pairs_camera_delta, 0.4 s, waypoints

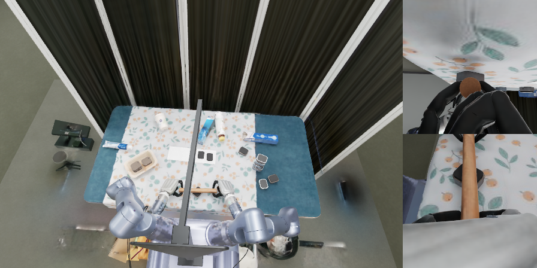R 70 328 1310, -77 32 55, 4 -84 55, 25, tips -11 96 117, -25 118 139, -30 80 93, -38 85 71, -52 85 59. L -111 326 1313, 82 35 47, 4 -83 55, 24, tips 19 94 114, 42 118 135, 34 78 80, 43 82 63, 56 84 49. Camera 1329, 1 -52 -86

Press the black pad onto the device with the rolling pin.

R: position x=+1 y=-6 z=-3 rotation rx=-0.8 ry=+0.1 rz=+0.1 grip=-25 thumb thumb_x=+0 thumb_y=+0 thumb_z=+0 ring ring_x=+0 ring_y=+0 ring_z=+0 | L: position x=+0 y=-7 z=-4 rotation rx=-0.8 ry=-0.1 rz=+0.2 grip=-24 thumb thumb_x=+0 thumb_y=+0 thumb_z=+0 index index_x=+0 index_y=+0 index_z=+0
